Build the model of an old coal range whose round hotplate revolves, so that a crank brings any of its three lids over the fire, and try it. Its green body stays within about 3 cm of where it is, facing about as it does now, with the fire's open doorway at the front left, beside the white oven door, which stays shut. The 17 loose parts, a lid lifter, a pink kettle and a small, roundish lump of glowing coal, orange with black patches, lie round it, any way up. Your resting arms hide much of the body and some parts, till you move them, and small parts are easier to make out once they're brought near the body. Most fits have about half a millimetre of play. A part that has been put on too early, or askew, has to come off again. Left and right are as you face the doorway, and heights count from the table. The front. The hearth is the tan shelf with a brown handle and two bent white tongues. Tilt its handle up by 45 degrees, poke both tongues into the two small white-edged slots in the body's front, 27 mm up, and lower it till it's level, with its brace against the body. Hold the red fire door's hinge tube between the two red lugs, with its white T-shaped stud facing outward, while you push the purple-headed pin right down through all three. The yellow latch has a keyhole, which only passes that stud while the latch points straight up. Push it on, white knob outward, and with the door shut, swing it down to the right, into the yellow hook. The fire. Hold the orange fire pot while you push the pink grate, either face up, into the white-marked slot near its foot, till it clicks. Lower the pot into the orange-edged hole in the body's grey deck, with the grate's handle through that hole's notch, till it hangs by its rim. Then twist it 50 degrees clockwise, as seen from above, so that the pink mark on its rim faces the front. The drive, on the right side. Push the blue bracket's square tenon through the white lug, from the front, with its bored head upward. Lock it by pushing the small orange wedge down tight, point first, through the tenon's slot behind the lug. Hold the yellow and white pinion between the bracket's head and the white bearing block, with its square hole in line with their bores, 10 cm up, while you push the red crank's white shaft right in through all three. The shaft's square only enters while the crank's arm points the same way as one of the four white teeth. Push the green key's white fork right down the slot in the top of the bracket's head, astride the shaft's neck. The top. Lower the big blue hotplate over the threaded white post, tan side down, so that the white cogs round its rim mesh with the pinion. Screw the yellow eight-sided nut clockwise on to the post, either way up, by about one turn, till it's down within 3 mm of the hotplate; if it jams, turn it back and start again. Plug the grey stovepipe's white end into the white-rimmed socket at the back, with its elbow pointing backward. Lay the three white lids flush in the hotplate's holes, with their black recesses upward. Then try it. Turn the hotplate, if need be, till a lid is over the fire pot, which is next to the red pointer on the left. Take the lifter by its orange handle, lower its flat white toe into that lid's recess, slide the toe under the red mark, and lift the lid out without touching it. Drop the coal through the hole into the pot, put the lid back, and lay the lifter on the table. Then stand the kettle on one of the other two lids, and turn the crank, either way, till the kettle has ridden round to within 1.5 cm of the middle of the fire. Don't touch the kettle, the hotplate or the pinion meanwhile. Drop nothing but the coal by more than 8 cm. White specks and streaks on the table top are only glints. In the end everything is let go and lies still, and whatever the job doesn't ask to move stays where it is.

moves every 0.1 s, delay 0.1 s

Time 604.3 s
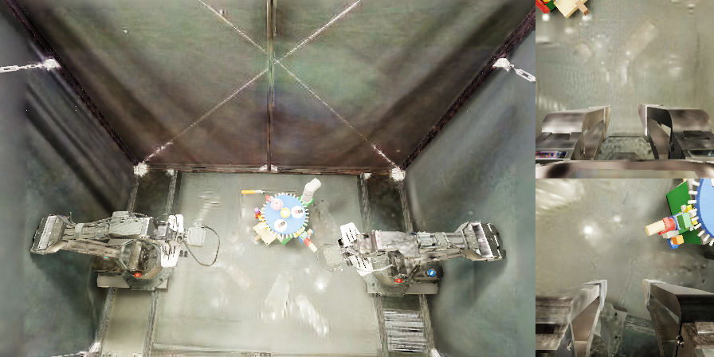C563 R560747307478597507524513404033 L435744310529596499502500600027

R503490496487525508500
R500494497492515505500
R498497498496506502500
R497500497
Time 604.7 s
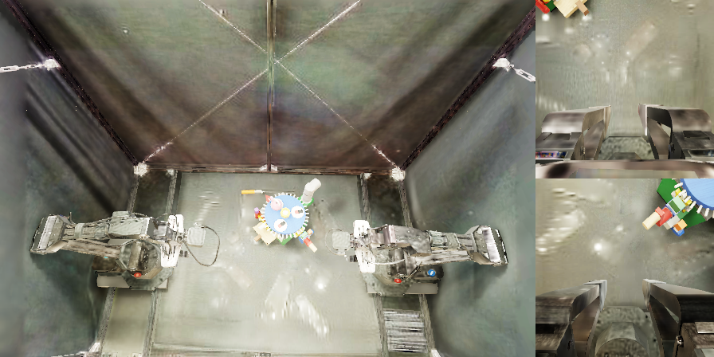C563 R562744307471596502497502400033 L435744310529596499502500600027

R497500498
R497501499
R497501499
R497500499
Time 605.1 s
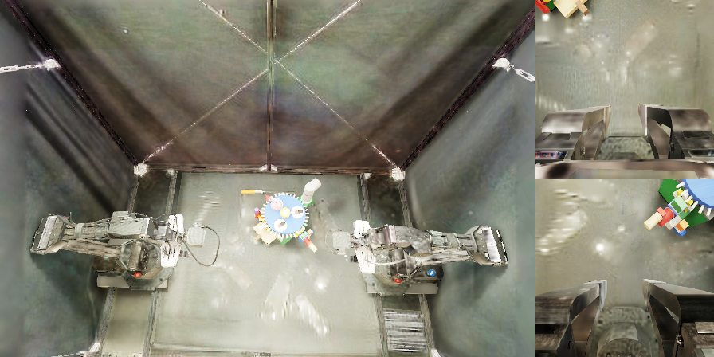C563 R562744306470596502497501400033 L435744310529596499502500600027

R497500499
hold
hold
hold
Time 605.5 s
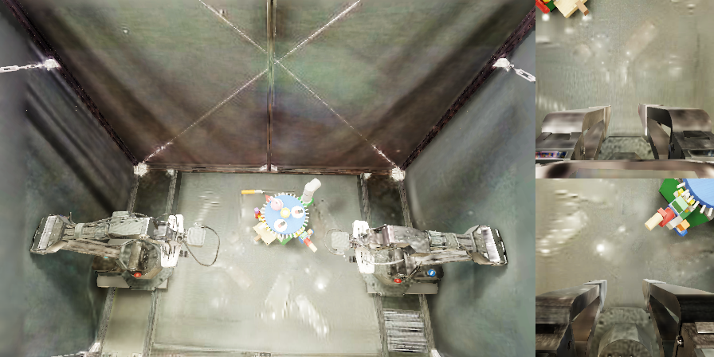C563 R562744306471596501496500400033 L435744310529596499502500600027

hold
hold
hold
hold
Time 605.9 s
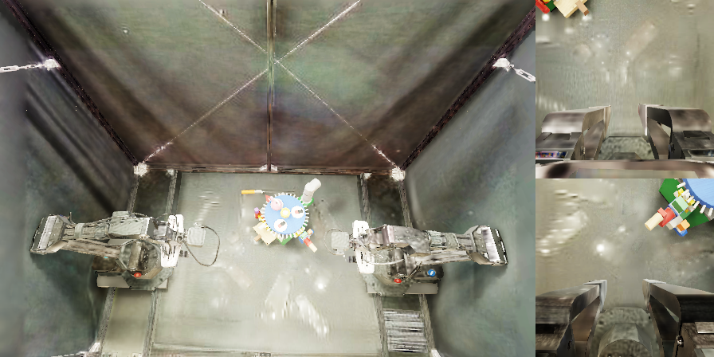C563 R561744306471596501496500400033 L435744310529596499502500600027

hold
hold
hold
hold
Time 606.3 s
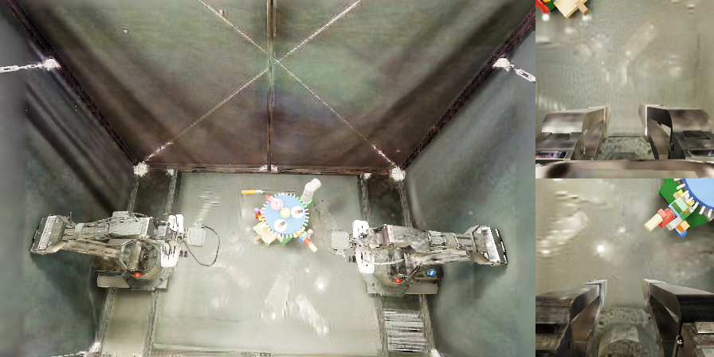C563 R561744306471596501496500400033 L435744310529596499502500600027

hold
hold
hold
hold
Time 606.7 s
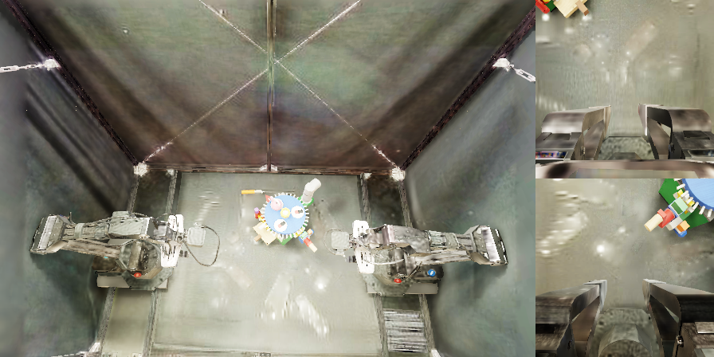C563 R561744306471596501496500400033 L435744310529596499502500600027

done
